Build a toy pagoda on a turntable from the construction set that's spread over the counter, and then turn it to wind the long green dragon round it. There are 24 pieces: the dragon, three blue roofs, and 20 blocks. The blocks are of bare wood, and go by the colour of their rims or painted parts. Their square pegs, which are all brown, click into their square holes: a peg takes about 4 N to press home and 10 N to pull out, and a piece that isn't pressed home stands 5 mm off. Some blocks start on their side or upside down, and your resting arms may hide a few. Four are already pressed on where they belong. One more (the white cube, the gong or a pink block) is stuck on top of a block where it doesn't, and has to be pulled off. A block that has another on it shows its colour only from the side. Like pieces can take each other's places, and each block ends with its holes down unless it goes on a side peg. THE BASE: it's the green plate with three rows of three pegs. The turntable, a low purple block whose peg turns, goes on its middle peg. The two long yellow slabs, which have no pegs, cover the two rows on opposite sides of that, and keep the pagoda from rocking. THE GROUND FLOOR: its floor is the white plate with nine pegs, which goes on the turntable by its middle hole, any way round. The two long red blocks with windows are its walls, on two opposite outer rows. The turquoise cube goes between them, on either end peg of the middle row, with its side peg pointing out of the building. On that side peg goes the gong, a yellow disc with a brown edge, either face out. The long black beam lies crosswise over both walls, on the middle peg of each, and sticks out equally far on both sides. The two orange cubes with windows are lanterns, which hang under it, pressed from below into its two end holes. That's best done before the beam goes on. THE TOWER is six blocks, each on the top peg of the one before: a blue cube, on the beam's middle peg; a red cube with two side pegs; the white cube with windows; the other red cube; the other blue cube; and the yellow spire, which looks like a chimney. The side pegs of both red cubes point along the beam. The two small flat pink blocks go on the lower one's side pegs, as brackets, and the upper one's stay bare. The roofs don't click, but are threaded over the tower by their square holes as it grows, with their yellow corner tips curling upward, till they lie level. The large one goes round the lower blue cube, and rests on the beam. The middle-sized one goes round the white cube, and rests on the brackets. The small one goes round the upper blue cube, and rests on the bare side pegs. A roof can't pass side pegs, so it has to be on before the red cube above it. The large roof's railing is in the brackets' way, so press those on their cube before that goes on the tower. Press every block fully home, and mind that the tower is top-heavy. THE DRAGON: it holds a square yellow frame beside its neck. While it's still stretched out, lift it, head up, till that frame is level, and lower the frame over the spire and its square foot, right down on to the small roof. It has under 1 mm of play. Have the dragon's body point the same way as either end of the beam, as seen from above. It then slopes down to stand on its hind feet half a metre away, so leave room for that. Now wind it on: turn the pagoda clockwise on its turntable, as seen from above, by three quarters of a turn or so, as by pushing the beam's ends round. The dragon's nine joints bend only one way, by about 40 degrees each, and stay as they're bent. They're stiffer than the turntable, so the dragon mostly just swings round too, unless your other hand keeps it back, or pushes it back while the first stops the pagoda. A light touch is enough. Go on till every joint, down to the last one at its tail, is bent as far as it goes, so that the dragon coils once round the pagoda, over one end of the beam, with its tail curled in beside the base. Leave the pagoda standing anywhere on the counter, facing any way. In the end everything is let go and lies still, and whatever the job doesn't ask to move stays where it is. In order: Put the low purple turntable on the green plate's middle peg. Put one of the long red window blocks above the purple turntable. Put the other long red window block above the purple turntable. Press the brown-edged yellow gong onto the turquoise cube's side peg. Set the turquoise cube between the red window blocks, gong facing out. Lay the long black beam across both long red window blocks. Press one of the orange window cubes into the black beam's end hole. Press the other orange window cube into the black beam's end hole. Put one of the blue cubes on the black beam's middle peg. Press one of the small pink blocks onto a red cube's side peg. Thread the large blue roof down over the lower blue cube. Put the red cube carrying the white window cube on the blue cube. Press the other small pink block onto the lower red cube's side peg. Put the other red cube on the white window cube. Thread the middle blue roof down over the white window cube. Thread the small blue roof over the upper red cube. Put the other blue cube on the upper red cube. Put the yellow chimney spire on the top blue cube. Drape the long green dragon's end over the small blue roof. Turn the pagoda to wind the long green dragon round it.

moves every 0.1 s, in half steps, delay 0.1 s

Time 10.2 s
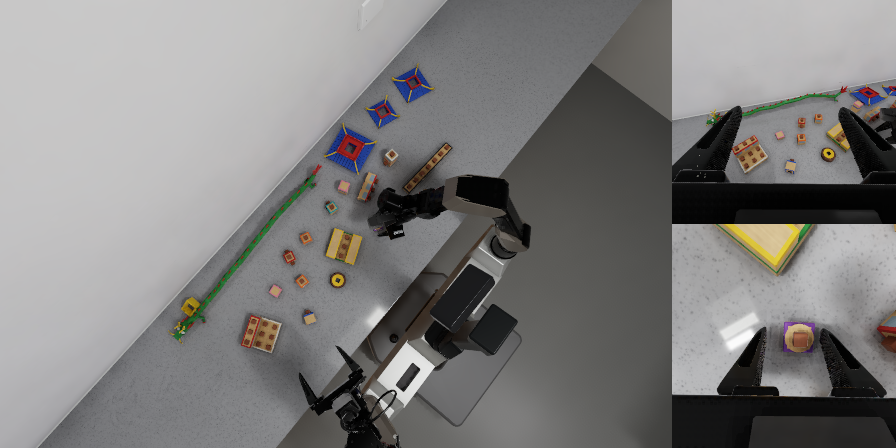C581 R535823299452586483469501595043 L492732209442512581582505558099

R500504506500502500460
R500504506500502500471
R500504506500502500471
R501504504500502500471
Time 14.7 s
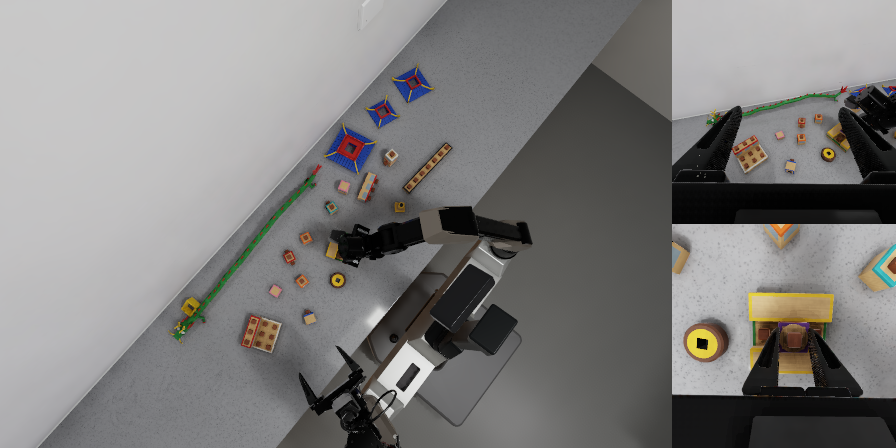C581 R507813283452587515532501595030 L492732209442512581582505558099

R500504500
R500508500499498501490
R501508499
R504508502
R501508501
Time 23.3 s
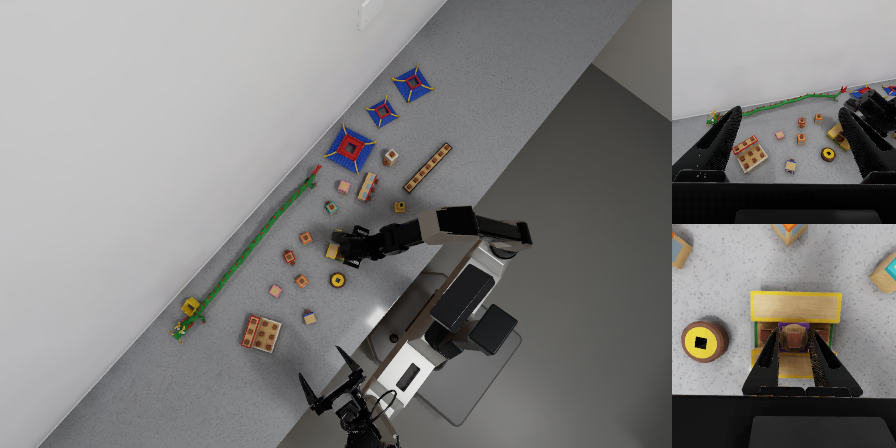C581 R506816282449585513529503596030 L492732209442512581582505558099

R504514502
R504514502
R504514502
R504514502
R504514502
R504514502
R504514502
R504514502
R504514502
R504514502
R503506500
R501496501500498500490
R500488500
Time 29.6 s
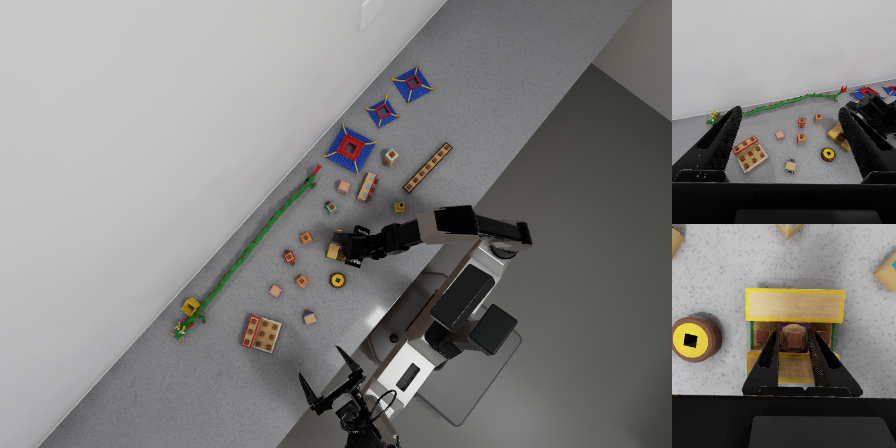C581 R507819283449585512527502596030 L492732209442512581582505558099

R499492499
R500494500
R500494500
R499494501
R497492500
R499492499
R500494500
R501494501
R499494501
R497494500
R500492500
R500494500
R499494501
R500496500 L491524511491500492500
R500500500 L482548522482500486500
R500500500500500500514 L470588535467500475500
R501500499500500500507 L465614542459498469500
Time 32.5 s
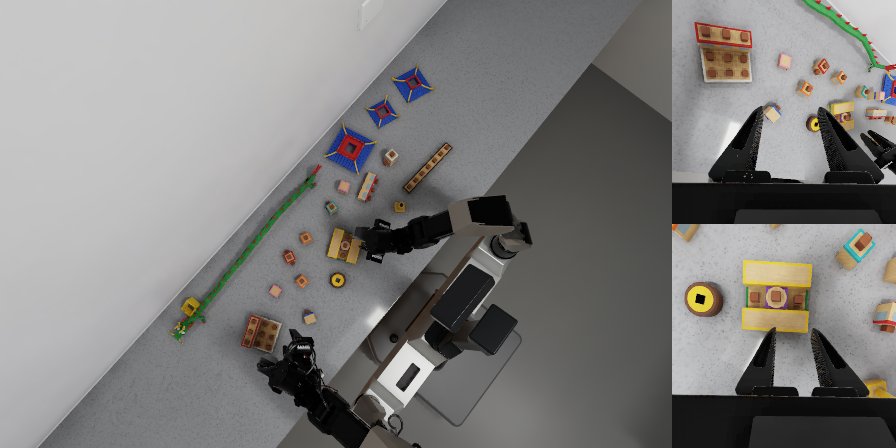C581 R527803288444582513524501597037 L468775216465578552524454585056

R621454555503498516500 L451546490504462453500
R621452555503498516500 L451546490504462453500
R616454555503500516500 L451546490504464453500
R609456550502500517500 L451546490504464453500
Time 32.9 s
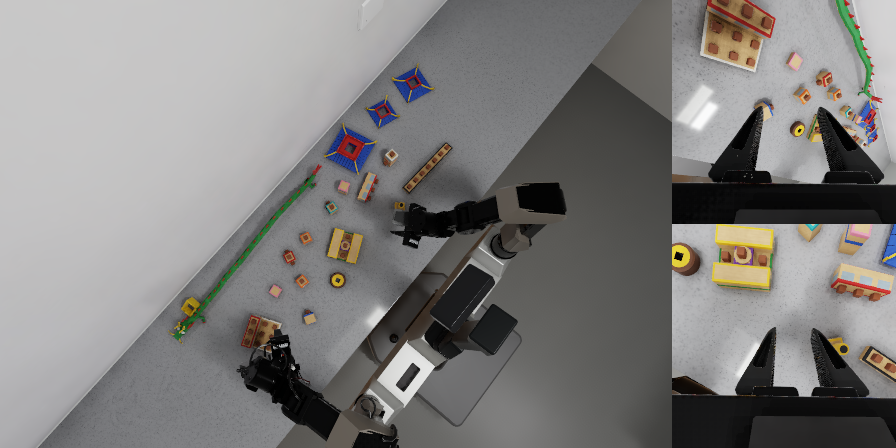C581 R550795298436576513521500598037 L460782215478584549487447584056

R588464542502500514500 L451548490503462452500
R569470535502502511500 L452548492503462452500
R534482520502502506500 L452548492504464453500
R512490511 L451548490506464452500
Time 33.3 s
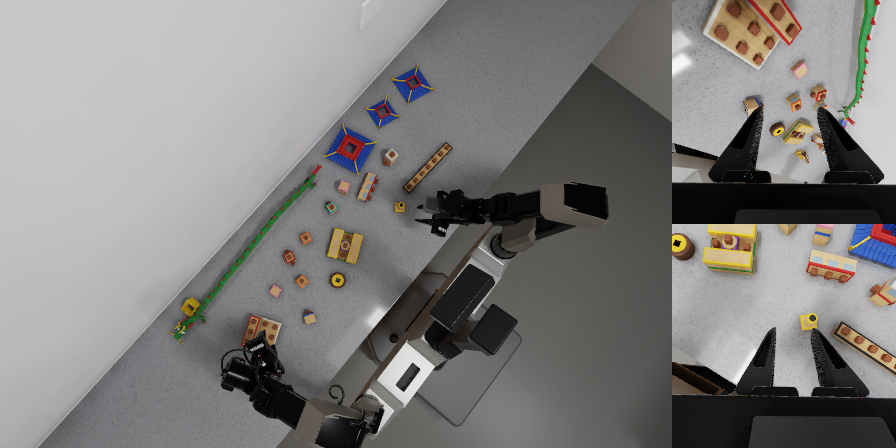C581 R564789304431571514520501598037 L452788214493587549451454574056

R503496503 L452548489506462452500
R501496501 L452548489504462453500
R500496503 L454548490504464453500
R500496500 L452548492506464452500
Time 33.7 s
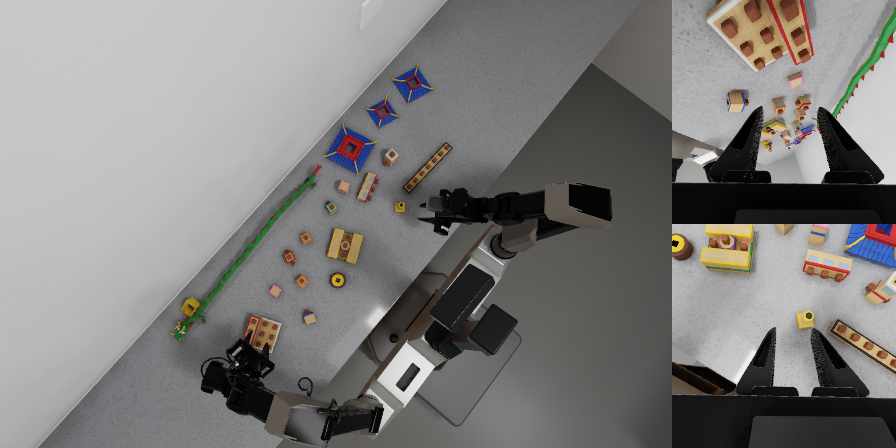C581 R564789305431571514520501598037 L444795213507584554422471556056

R500496503 L454550490505464455500
R500496500 L455550489505466455500
R501496501 L464542489505472463500
R500494500 L469536490503478470500
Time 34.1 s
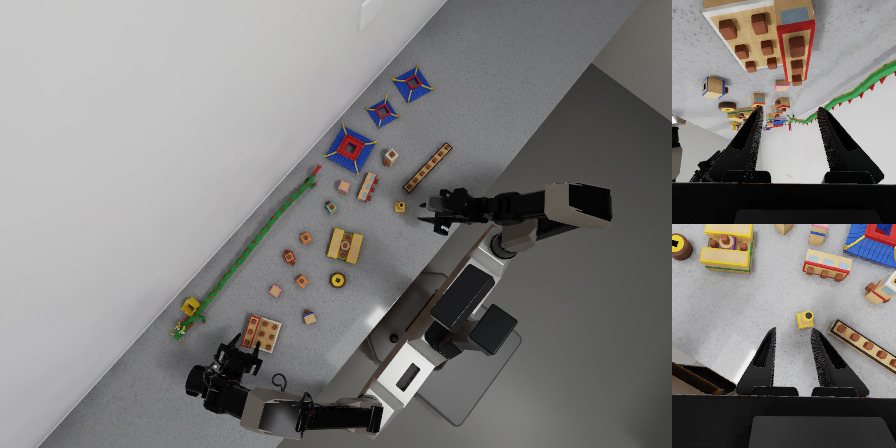C581 R564789305431571514520500598037 L436801212517578560407493535056

R499494501 L483524493501488483500
R499496501 L490514495500496494500
R500496500 L497506497
R499494501
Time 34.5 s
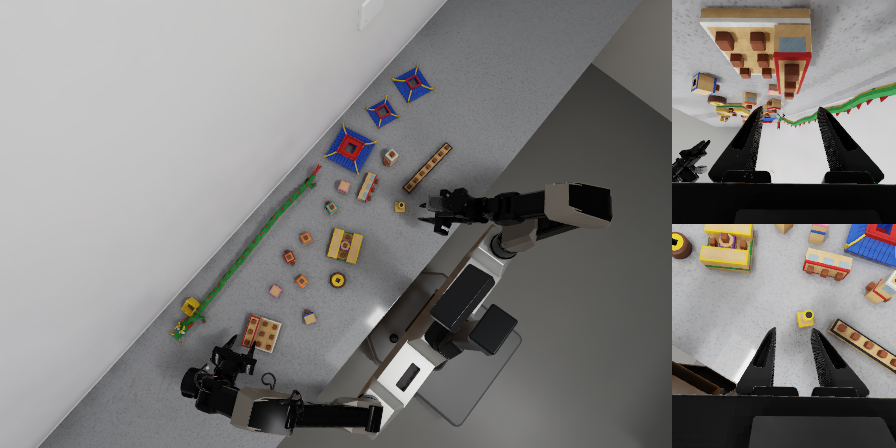C581 R564790305431571514520500598037 L434804212520576561405500531056

R499494501
R499494501
R499494501
R499494501
R499494501
R499494501
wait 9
L504522507
L506546513499498499500
L512556519
L515556526
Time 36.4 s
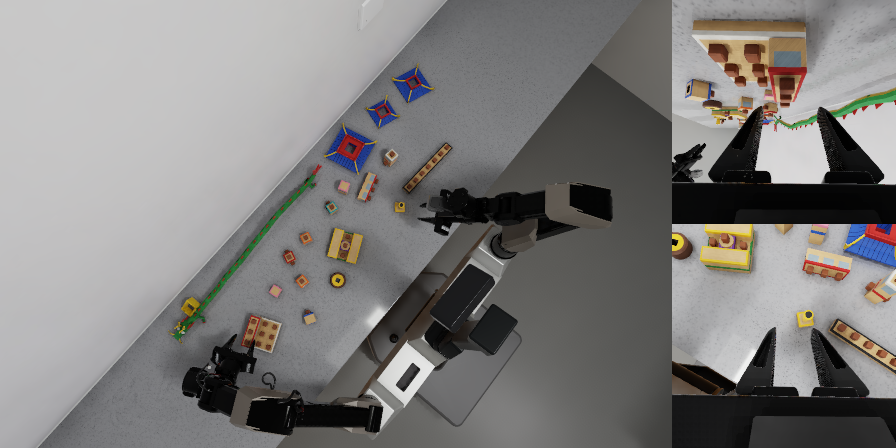C581 R564789305431571514520500598037 L433810213518576562404499528056

L514546522
L513538518
L509522510
L507510507
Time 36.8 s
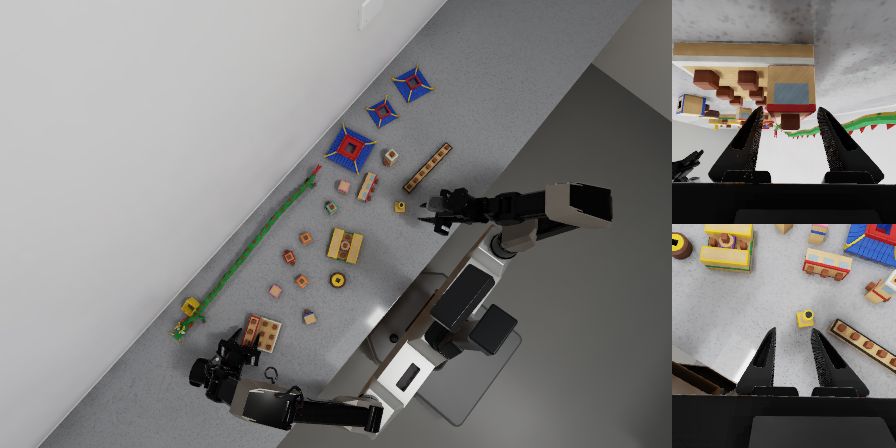C581 R564789305431571514520500598037 L435817216519576562404500529056

L504502504
L503502503
L503502503
L503502503
L503502503
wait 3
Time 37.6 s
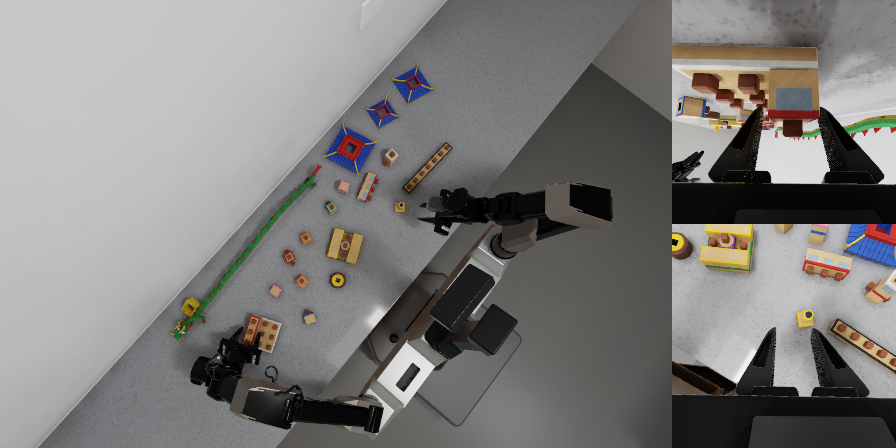C581 R564789305431571514520500598037 L435817216519576562404500529056

hold
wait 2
L500500500500500500460
L500500500500500500460
L500500500500500500460
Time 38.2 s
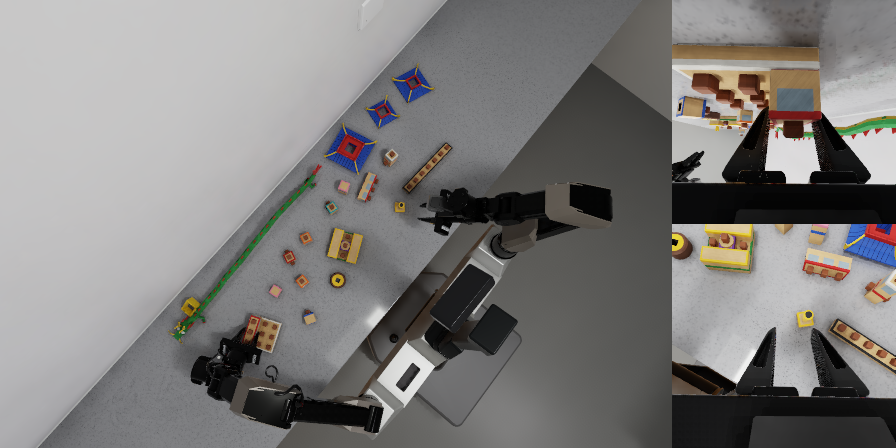C581 R564789305431571514520500598037 L435817216519576562404500529036

L500500500500500500470
L500500500500500500470
L500500500500500500470
L500480500
L500460500
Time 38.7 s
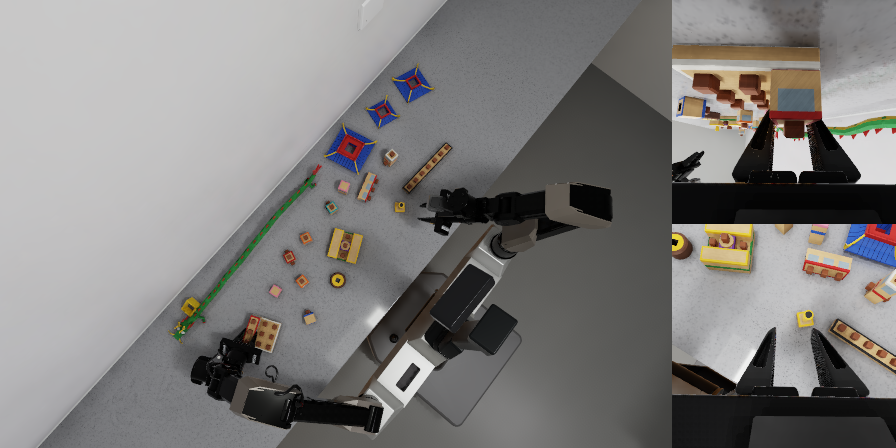C581 R564789305431571514520500598037 L436817216520576561404501529031

L497444500
L493436501
L493456501
L494478500
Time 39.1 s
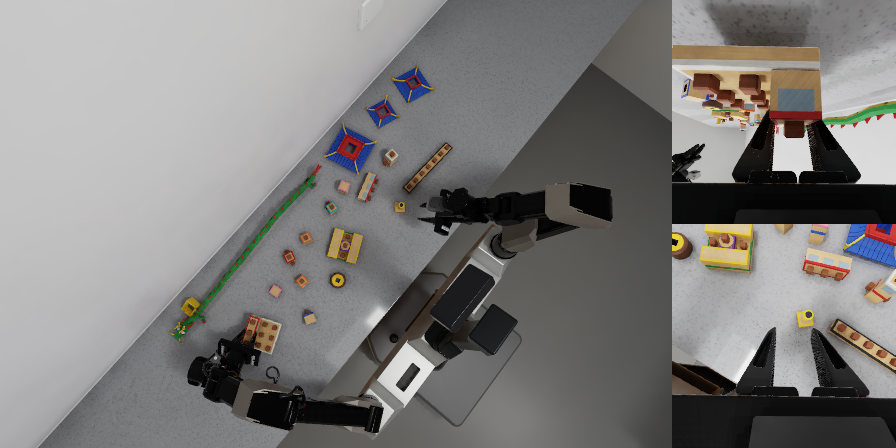C581 R564789305431571514520500598037 L436809216520577561404502529031

L496492498
L497494497
L497494497
L497494497
L497494497
L497494497
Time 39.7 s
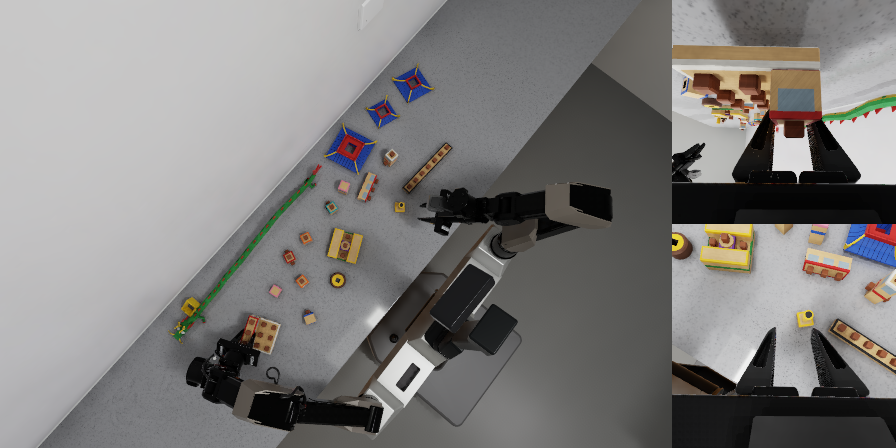C581 R564789305431571514520500598037 L436808216520577561404502529031

L497496500
hold
hold
hold
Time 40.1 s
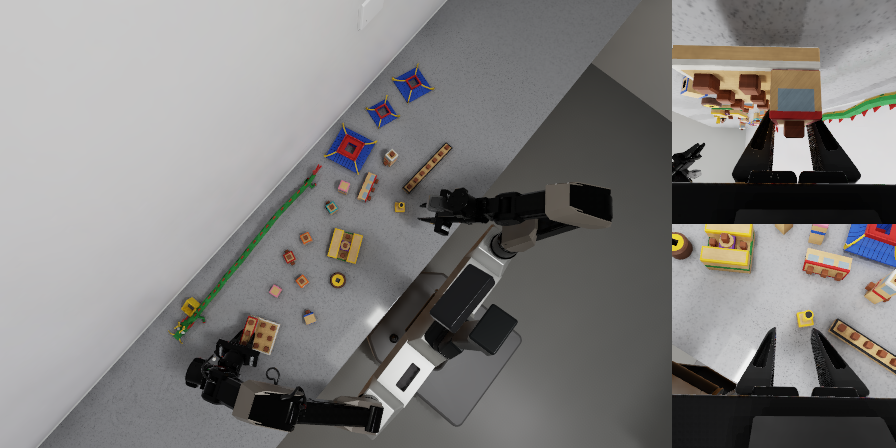C581 R564789305431571514520500598037 L436808216520577561404501529031

hold
L511496509497512505490
L522494515495524510490
L535488528494538514490
L545486535492548518490
L549484540492552518490
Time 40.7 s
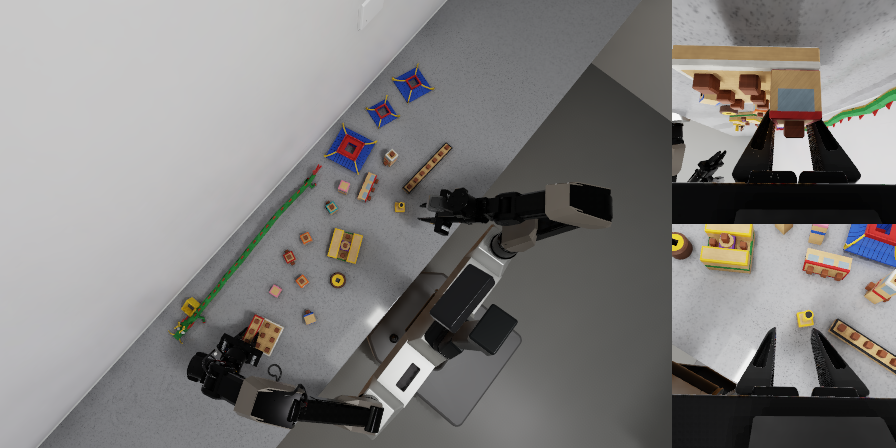C581 R564789305431571514520500598037 L441807219525581552414494551031

L550484538492554518490
L548486535493556519490
L548488533493558519490
L545488530492556518490
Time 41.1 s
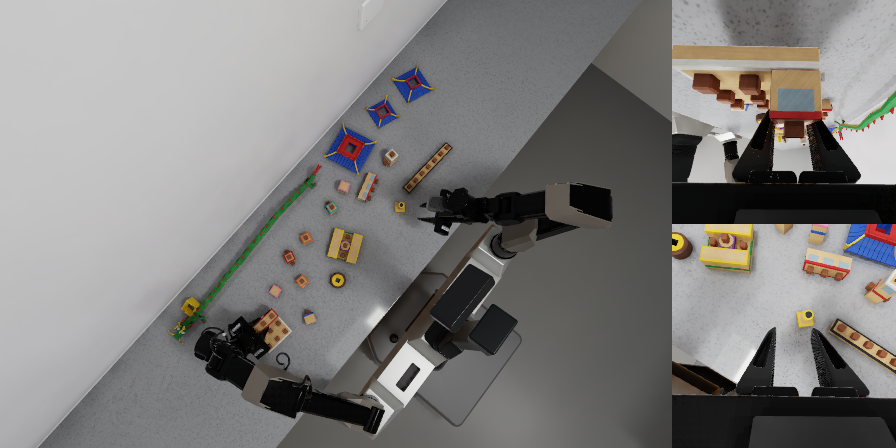C581 R564789305431571514520500598037 L449804224531588537441487580031

L544488528493556517490
L541492525495558515490
L540496524492556515490
L536500522492556515490
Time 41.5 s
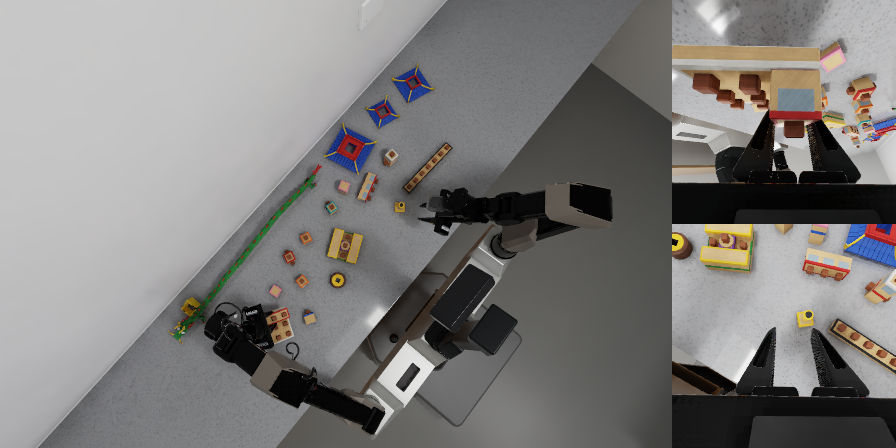C581 R564789305431571514520500598037 L456802228531593520478486597031

L536500522494558514490
L531500520492558512490
L531500520492558512490
L529502520492558512490
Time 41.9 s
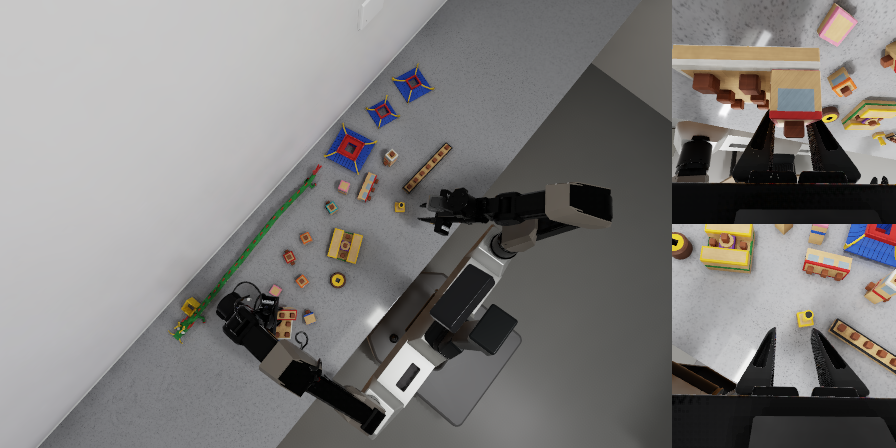C581 R564789305431571514520500598037 L462801230526596504519491598031

L530502519491558511490
L527502519491556511490
L527502519491558511490
L526502517490558509490
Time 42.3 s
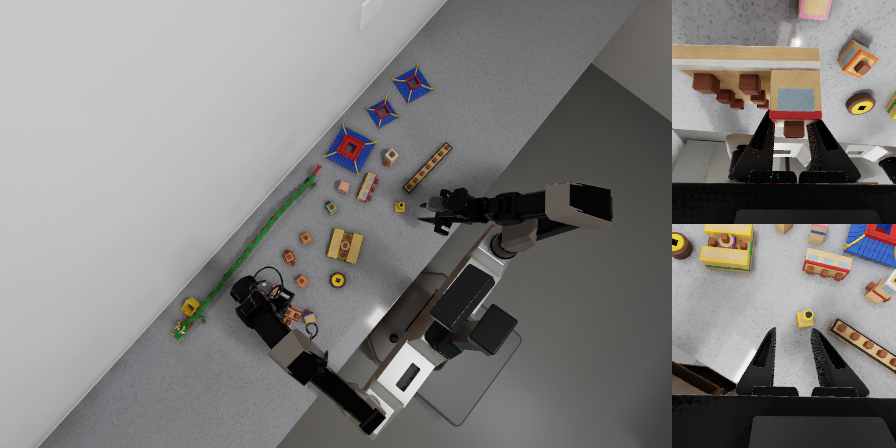C581 R564789305431571514520500598037 L466801233516598490556499583031

L524500518490558509490
L524498518487558509490
L523496520487558509490
L524496518488558511490
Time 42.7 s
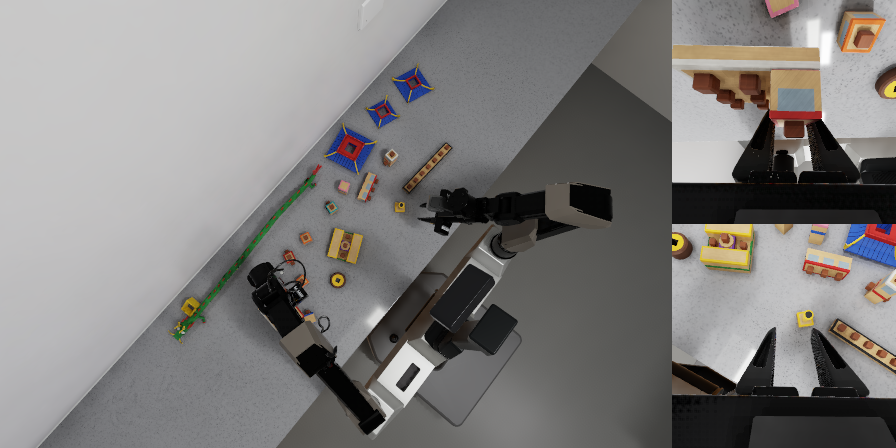C581 R564789305431571514520500598037 L469801235502598480584509553031

L516498512493534507490
L512498508499512501490
L504498502
hold
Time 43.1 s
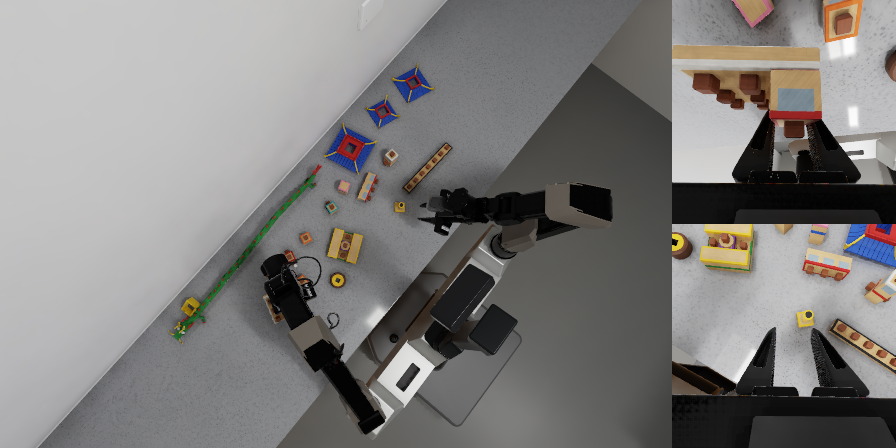C581 R564789305431571514520500598037 L472801237497597478591512540031

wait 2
L503484500503500503490
L501486499
L500490500
hold
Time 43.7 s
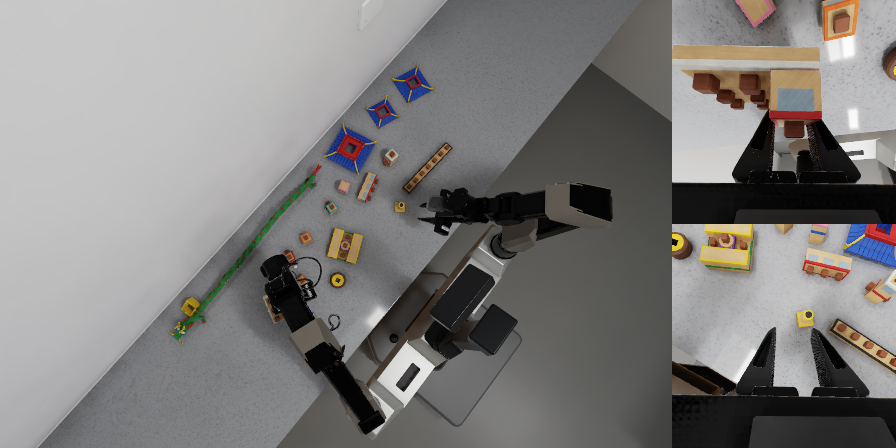C581 R564789305431571514520500598037 L472799237496598480591512540031

hold
hold
hold
L500500500
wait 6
L510500502497512500490
L518500502494524502490
L531500507490540506490
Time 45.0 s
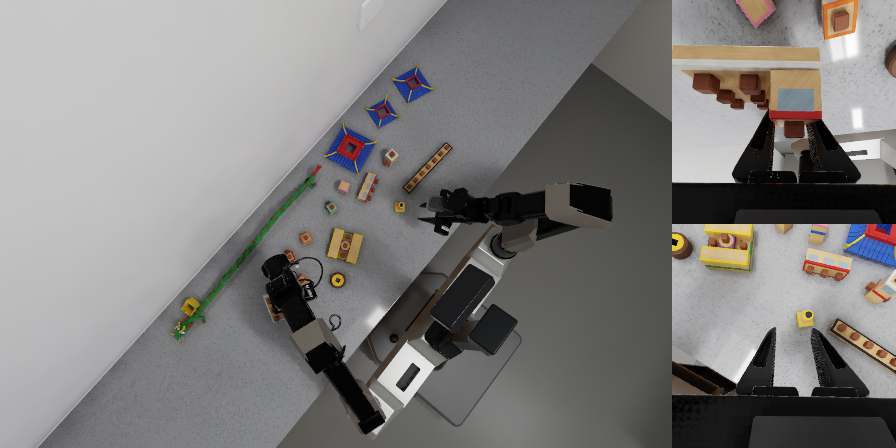C581 R564789305431571514520500598037 L473799236493597477593514533031

L539498511488550508490
L546496515487554506490
L546496515487556506490
L546496518488556508490
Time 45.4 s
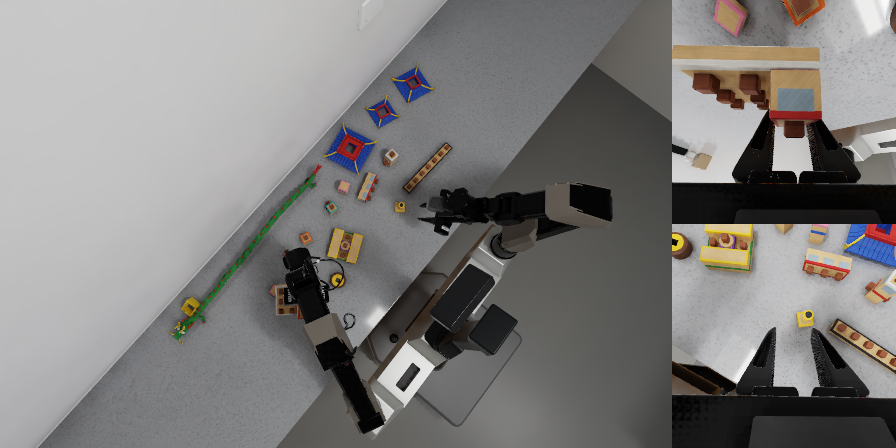C581 R564789305431571514520500598037 L479799238479594472598521495031

L546496521488556508490
L544496525488558508490
L544498528485558508490
L542498529485556508490
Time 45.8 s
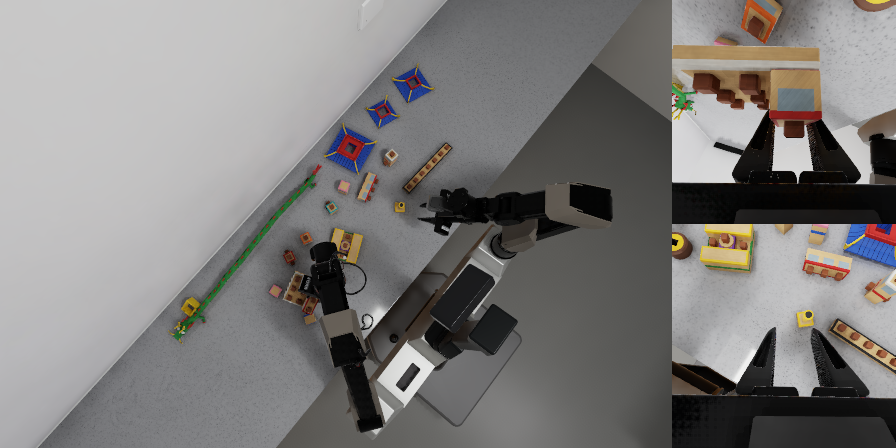C581 R564789305431571514520500598037 L486799242462589474586523455031

L541500534485556508490
L539502541485556508490
L537504545485556508490
L535506549487556506490
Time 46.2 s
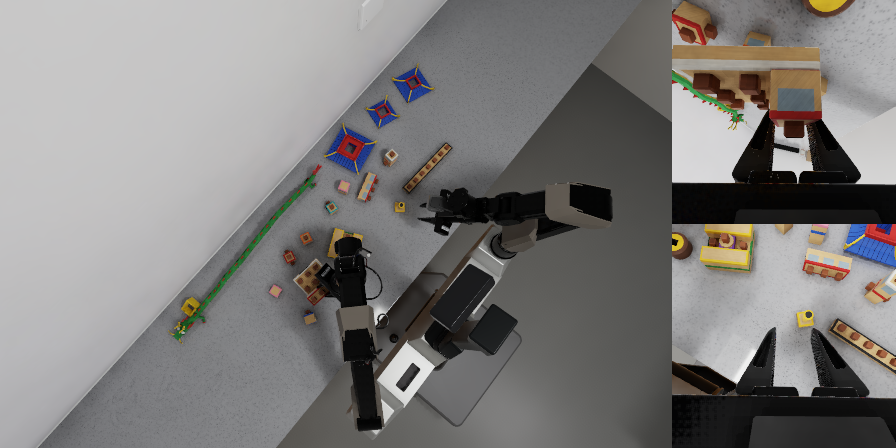C581 R564789305431571514520500598037 L493799248449584482560520423031

L535506552487556506490
L531502556488556508490
L531502558488556508490
L530502561488554508490
